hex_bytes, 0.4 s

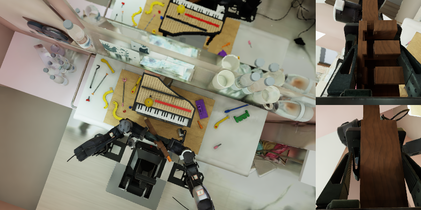R 0 1032 -112, -88 7 47, -9 95 -30, 61. L -9 1031 -126, 86 -7 -50, -11 94 -33, 49. Camera 1296, 0 100 6, 100 0 0

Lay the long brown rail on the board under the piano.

8047F97787FD8087FA6468007FB8008057FD807A2E
